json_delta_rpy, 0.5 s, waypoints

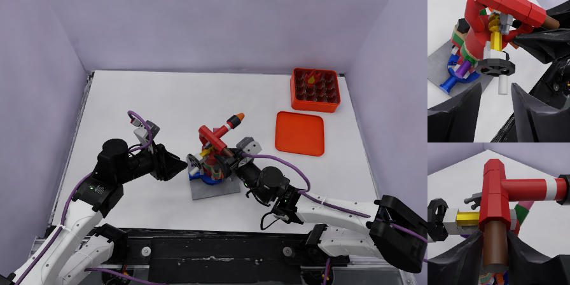R 241 -12 218, 75 66 1, 66 -75 -1, 23. L 206 107 236, 54 -79 -27, -62 -60 50, 34. Camera -166 15 965, 51 0 -86, 0 -100 0

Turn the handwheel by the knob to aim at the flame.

{"right": {"grip": 0.00}, "left": {"position": {"x": -16.8, "y": -1.6, "z": -16.7}, "rotation": {"roll": 0.4, "pitch": -0.5, "yaw": -0.3}}}
